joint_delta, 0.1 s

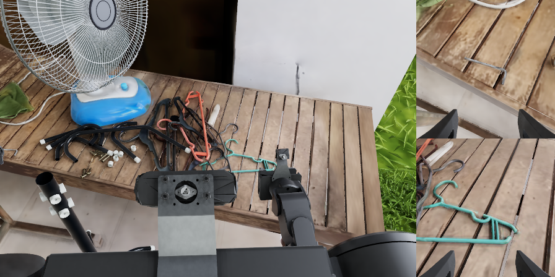R joints 2 4 1 -104 -6 2 38, 448 -206 73, 90 6 -44, 6 -100 -2, 49. L joints 40 -60 -54 59 77 6 -26, 541 565 80, 70 13 -70, 20 -98 1, 49. Camera -85 -15 802, 67 -3 -74, -5 -100 0

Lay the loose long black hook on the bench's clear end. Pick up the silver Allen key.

R464505525508500525551482 L509518495474488489505476
